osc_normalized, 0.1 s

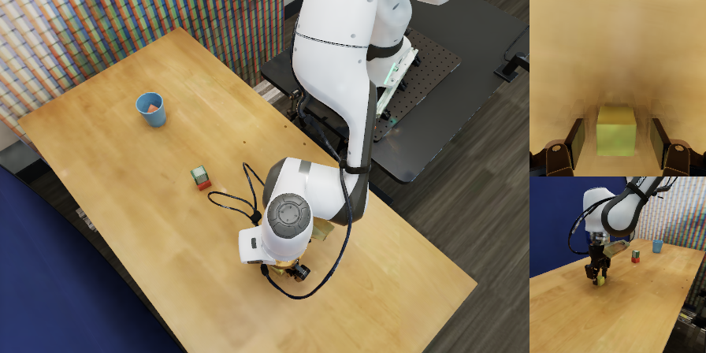R 597 245 21, -1 -1 -100, 14 -99 1, 62. Camera 763 373 892, -30 -34 -89, -74 67 0

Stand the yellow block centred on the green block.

[-0.001, 0.000, 0.003, 0.000, 0.000, 0.000, 0.53]
